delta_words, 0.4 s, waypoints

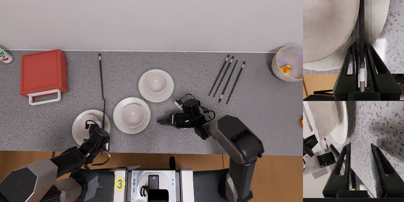R 52 811 134, -85 52 5, 51 85 -9, 25. L -227 809 50, 0 94 34, 100 0 -2, 15. Camera 843, 0 96 28, 100 -1 0

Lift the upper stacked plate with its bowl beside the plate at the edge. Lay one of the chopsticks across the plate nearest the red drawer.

R open 4 L up 1 tipaway 0 close 2
